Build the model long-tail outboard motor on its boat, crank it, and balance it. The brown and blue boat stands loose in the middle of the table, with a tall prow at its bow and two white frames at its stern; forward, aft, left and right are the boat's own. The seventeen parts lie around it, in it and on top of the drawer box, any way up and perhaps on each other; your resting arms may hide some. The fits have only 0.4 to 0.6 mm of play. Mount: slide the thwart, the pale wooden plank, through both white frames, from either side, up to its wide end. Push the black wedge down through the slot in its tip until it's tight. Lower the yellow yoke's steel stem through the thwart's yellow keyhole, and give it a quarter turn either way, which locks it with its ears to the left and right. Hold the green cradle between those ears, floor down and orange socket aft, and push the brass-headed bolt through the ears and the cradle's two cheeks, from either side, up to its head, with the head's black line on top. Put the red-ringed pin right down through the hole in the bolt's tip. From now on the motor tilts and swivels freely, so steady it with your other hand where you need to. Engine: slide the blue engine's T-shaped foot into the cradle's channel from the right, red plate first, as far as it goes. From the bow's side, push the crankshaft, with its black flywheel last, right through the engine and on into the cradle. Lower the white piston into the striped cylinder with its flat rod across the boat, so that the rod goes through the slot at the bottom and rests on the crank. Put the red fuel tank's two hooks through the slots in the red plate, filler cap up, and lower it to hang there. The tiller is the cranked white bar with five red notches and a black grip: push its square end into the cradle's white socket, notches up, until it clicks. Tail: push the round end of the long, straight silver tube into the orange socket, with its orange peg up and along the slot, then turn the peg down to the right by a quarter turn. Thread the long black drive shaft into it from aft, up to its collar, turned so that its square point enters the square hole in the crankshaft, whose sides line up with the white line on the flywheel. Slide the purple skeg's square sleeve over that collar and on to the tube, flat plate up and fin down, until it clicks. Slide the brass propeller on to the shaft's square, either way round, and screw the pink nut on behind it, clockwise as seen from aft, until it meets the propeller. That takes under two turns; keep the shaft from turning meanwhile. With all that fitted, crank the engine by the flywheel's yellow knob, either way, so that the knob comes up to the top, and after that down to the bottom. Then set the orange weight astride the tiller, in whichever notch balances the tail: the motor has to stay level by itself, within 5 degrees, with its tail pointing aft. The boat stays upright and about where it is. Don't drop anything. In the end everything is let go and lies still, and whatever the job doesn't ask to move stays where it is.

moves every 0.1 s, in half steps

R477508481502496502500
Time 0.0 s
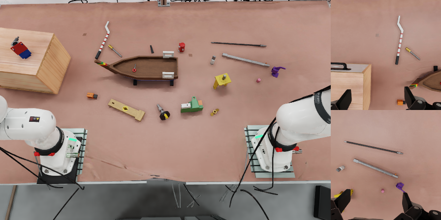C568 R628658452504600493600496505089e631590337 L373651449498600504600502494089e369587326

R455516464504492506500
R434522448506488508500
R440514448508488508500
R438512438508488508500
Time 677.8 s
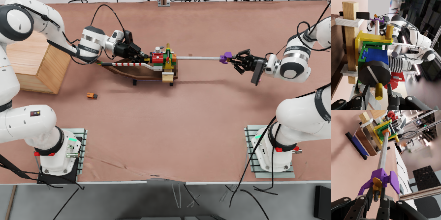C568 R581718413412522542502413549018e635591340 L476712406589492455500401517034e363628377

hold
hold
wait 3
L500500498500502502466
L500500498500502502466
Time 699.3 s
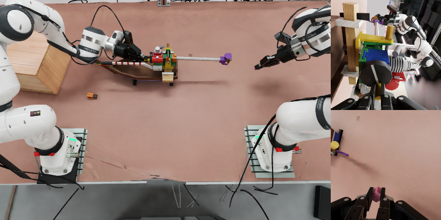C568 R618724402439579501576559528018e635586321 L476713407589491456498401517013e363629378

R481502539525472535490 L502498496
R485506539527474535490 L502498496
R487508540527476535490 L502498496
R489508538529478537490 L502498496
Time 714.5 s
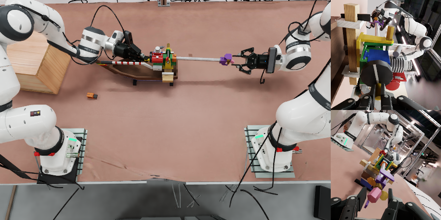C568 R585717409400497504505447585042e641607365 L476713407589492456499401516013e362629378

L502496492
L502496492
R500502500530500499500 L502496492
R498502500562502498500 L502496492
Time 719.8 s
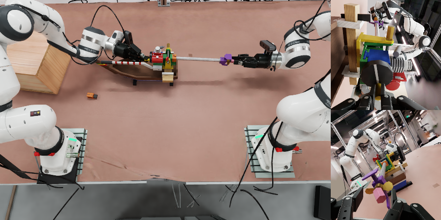C568 R585717409400498501500558582052e651608363 L476713407589492456499401516013e362629378

R498502500450500504500 L502496492
R498502500446500504500 L502496492
R498504500446500504500 L502496492
R498504500444502506500 L502496492
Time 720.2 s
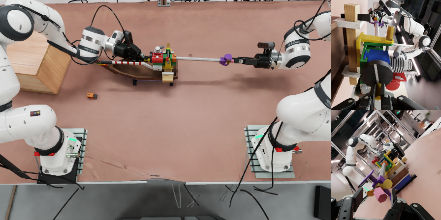C568 R585717409400498501499577564052e651608363 L476713407589492456499401516013e362629378

R498504500444502506500 L502496492
R498506500444502508500 L502496492
R498506500460502507500 L502496492
R498506500476502507500 L502496492
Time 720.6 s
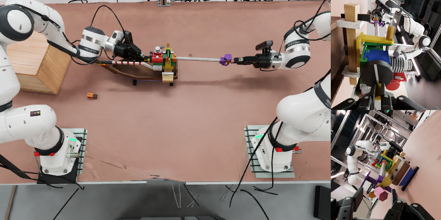C568 R585717409400498501499589545052e651608363 L476713407589492456499401516013e362629378

R498504500488504506500 L502496492
R498504502492504506500 L502496492
R498504502494504506500 L502496492
R498504502494504506500 L502496492
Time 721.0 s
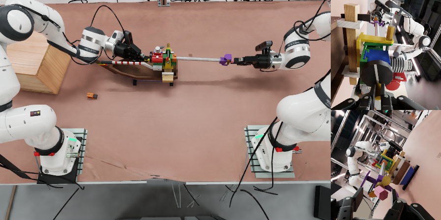C568 R585717408400498501499591542052e651608364 L476713407589492456499401516013e362629378

R498504504496504506500 L502496492
R498502506496504506500 L502496492
R498502508 L502496492
R496500508 L502496492
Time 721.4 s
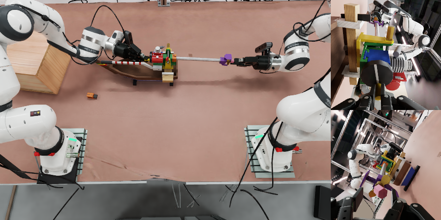C568 R585718408400495503497592540052e651609365 L476713407589492456499401516013e362629378

R498500506 L502496492
R498498506 L502496492
R500498504 L502496492
R502498504 L502496492
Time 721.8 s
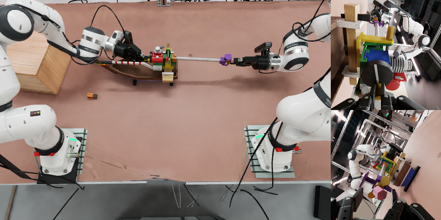C568 R585718409400495503497592540052e651610365 L476713407589492456499401516013e362629378

L502496492
L502496492
L502496492
L502496492
L502496492
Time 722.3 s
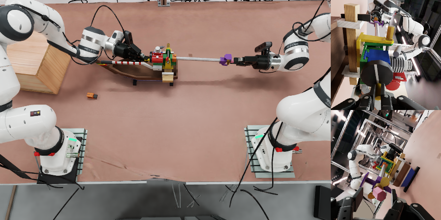C568 R585718409400495503497592540052e651610365 L476713407589492456499401516013e362629378

R500500498500498500483 L502496492
R500500498500498500483 L502496492
R500500498500498500484 L502496492
L502496492
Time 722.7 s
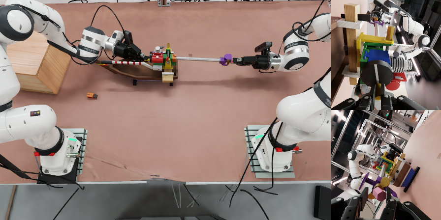C568 R585718409400495503497592540035e651610365 L476713407589492456499401516013e362629378

L502496492
L502496492
L502496492
L502496492
L502496492
L502496492
L502496492
R500500496500500500494 L502496492
R500500498500500500494 L502496492
R500500498500500500495 L502496492
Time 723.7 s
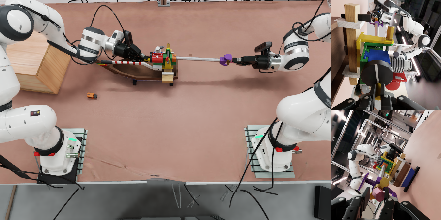C568 R585718409400495503497591540030e651610365 L476713407589492456499401516013e362629378

L502496492
L502496492
L502496492
L502496492
L502496492
L502496492
L502496492
R500500498500500500494 L502496492
R500500498500500500494 L502496492
R500500498500500500494 L502496492
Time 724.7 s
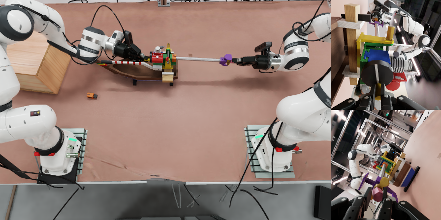C568 R585718409400495503497591540024e651610365 L476713407589492456499401516013e362629378

L502494492
L502494492
L502494492
L502494492
L502494492
L502494492
L502494492
R500500500500500500476 L502494492
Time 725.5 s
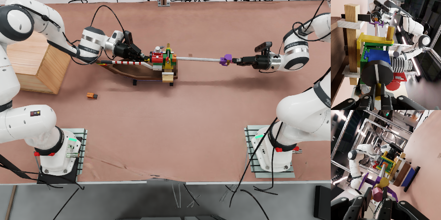C568 R585718409400495502497591540023e651610365 L476713407589492456499401516013e362629378

R500500500500500500476 L502494492
R500500500500500500477 L502494492
R500500500500500500480 L502494492
R500500500500500500480 L502494492
R500500500500500500480 L502494492
L502494492
L502494492
L502494492
L502494492
L502494492
L502494492
L502494492
L502494492
L502494492
L502494492
L502494492
L502494492
L502494492
L502494492
L502494492
L502494492
L502494492
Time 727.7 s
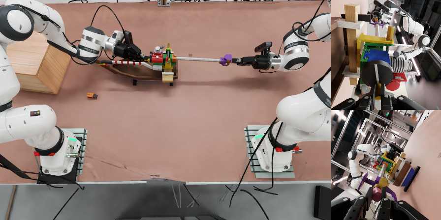C568 R585718409400495502497592540020e651610365 L476713407589492456499401516013e362629378

R500500500500500500518 L502494492
R500500500500500500518 L502494492
R500500500500500500518 L502494492
R500500500500500500511 L502494492
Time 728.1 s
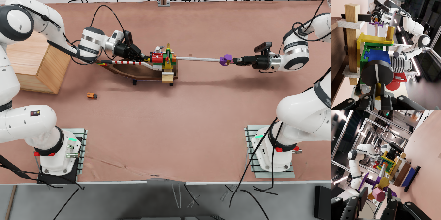C568 R585718409400495502496591540038e651610365 L476713407589492456499401516013e362629378

L502494492
L502494492
L502494492
L502494492
L502494492
L502494492
L502494492
R500500498 L502494492
R498498496502502498500 L502494492
R496498494 L502494492
R494496494 L502494492
R494496496 L502494492
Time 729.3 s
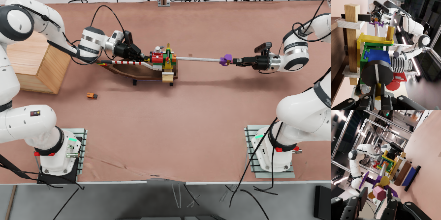C568 R585718408400495502496592539038e651610365 L476713407589492456499401516013e362629378

R496496498 L502494492
R496496500 L502494492
R496496502504504498500 L502494492
R498496502 L502494492
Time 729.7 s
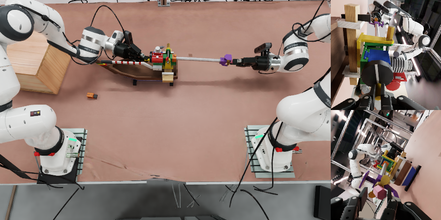C568 R584718407400495502496592540038e651609365 L476713407589492456499401516013e362629378

R498494502 L502494492
R498494504 L502494492
R498496506 L502494492
R498498506 L502494492
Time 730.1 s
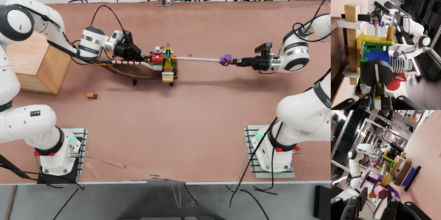C568 R584717407400496503497591541038e651609364 L476713407589492456499401516013e362629378

R498498504 L502494492
R498500504 L502494492
L502494492
L502494492
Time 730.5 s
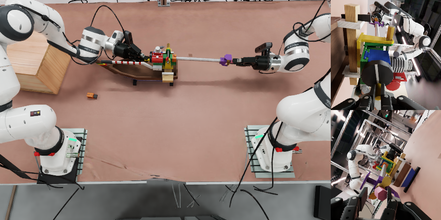C568 R584717408400496504498591541038e651608364 L476713407589492456499401516013e362629378

L502494492
L502494492
R502502500 L502494492
L502494492
R504502500500500500494 L502494492
R506502500500500500494 L502494492
R506502500500500500492 L502494492
R508502500 L502494492
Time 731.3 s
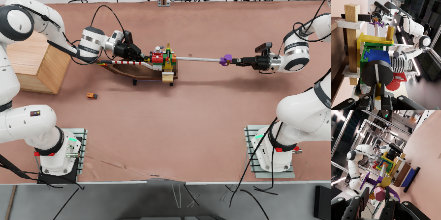C568 R584717408400496504498591541032e651608364 L476713407589492456499401516013e362629378

R508502500500498500495 L502494492
R508500500 L502494492
R508500500 L502494492
R508500500 L502494492
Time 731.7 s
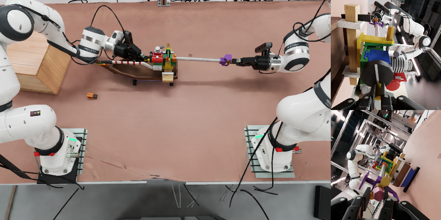C568 R584717408400496504498591541027e651608364 L476713407589492456499401516013e362629378

R508500500 L502494492
R506500498 L502494492
R506500498 L502494492
R504500498 L502494492
R504500496 L502494492
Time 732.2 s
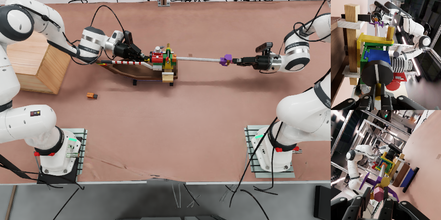C568 R585717408400496505499591541027e651608364 L476713407589492456499401516013e362629378

R502500496 L502494492
L502494492
L502494492
L502494492
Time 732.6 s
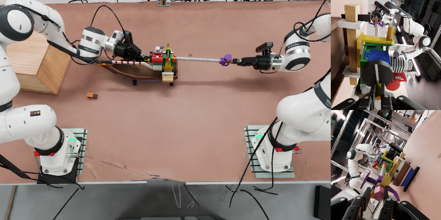C568 R585717408400496504498591542027e651608364 L476713407589492456499401516013e362629378

L502494492
L502494492
L502494492
L502494492
L502494492
L502494492
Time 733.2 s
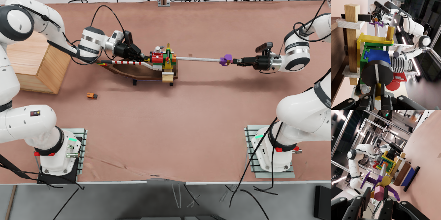C568 R585717408400496503498591541027e651608364 L476713407589492456499401516013e362629378

L502494492
L502494492
L502494492
L502494492
R500498500500500500495 L502494492
R500498500500500500495 L502494492
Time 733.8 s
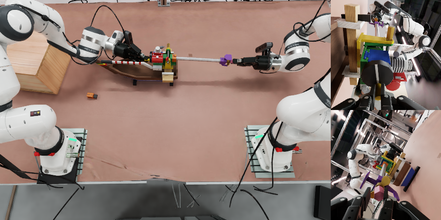C568 R585718408400496503498591541025e651609364 L476713407589492456499401516013e362629378

R500498500500500500495 L502494492
L502494492
L502494492
L502494492
L502494492
L502494492
L502494492
L502494492
R500500500500502500478 L502494492
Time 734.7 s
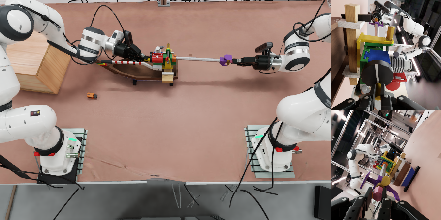C568 R585717408400496503497591541022e651609364 L476713407589492456499401516013e362629378

R500500500500502500478 L502494492
R500500500500502500479 L502494492
R500500500500500500482 L502494492
R500500500500500500482 L502494492
R500500500500500500482 L502494492
L502494492
L502494492
L502494492
L502494492
L502494492
L502494492
L502494492
L502494492
L502494492
L502494492
L502494492
L502494492
L502494492
L502494492
L502494492
L502494492
L502494492
L502494492
R502500500 L502494492
R504500498 L502494492
R504500498 L502494492
R504500498 L502494492
L502494492
L502494492
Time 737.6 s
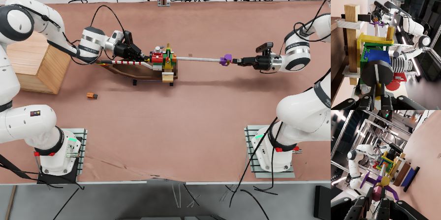C568 R586718408400496504498591541018e651609364 L476713407589492456499401516013e362629378

L502494492
L502494492
L502494492
L502494492
L502494492
L502494492
L502494492
L502494492
L502494492
L502494492
L502494492
R502500500500496500490 L502494492
R502500500500494500490 L502494492
R504500502500492500490 L502494492
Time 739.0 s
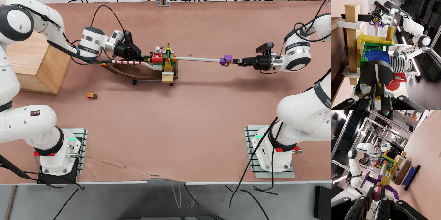C568 R586717407400496502497591541018e651609364 L476713407589492456499401516013e362629378

R504502506500492500490 L502494492
R502502506500490500490 L500494492
R502504506500490500490 L502494492
R502504506500490500490 L502494492
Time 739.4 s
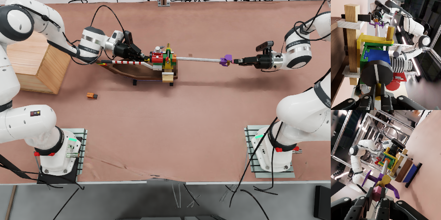C568 R587717407400496497496591541018e651609364 L476713407589492456499401516013e362629378

R500506506500494500490 L500494492
R498506508 L502494492
R496506506 L502494492
R496506506 L502494492
R496506506 L502494492
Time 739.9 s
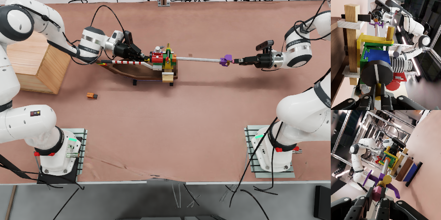C568 R587717407400497496495591541018e652609365 L476713407589492456499401516013e362629378

R496506504 L502494492
R496506504 L502494492
R496506502 L502494492
R496504502 L502494492
